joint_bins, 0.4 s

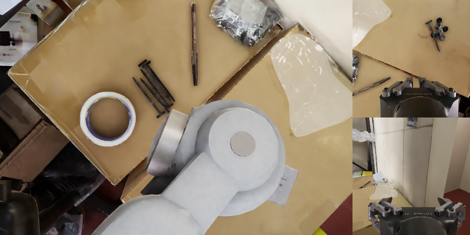R joints -105 57 71 134 42 -33 -22, 420 -342 180, 93 26 -28, 27 -96 1, 102. L joints 132 70 -81 -76 -43 20 68, 540 75 110, -1 -7 -100, -93 37 -2, 13. Camera 593 151 720, -3 -7 -100, 2 -100 7

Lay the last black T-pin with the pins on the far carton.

128 128 128 128 128 128 128 255 122 125 122 99 98 181 103 34
